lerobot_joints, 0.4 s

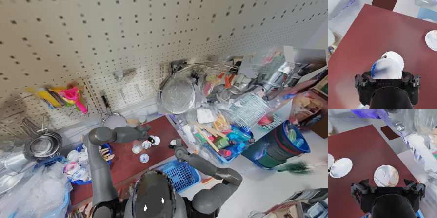R joints -23 44 -33 115 107 -28 72, 528 -162 58, 62 1 -79, 0 -100 -1, 102. L joints 136 71 -64 -86 -128 26 -6, 587 60 53, 32 -23 -92, -64 -77 -3, 89. Camera -86 -19 1245, 66 -3 -75, -3 -100 2
{"right_j1.pos": -23.1, "right_j2.pos": 43.8, "right_j3.pos": -33.4, "right_j4.pos": 114.5, "right_j5.pos": 107.1, "right_j6.pos": -27.7, "right_j7.pos": 72.2, "right_grip.pos": 100, "left_j1.pos": 135.7, "left_j2.pos": 70.6, "left_j3.pos": -64.2, "left_j4.pos": -85.9, "left_j5.pos": -128.1, "left_j6.pos": 25.8, "left_j7.pos": -5.5, "left_grip.pos": 87}

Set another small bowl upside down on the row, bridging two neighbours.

{"right_j1.pos": -20.4, "right_j2.pos": 43.3, "right_j3.pos": -37.3, "right_j4.pos": 112.7, "right_j5.pos": 107.2, "right_j6.pos": -25.7, "right_j7.pos": 70.0, "right_grip.pos": 100, "left_j1.pos": 135.2, "left_j2.pos": 71.7, "left_j3.pos": -62.9, "left_j4.pos": -85.9, "left_j5.pos": -128.7, "left_j6.pos": 25.0, "left_j7.pos": -5.0, "left_grip.pos": 68}
